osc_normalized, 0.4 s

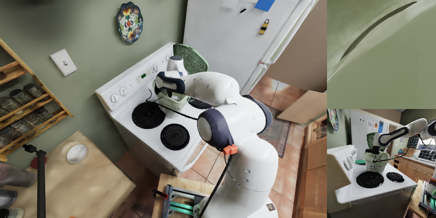R 590 350 65, -2 11 -99, 99 15 0, 26. Camera -43 250 799, 59 12 -80, 21 -98 0

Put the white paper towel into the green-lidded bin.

[-0.004, -0.002, 0.001, 0.000, 0.000, 0.000, -0.52]
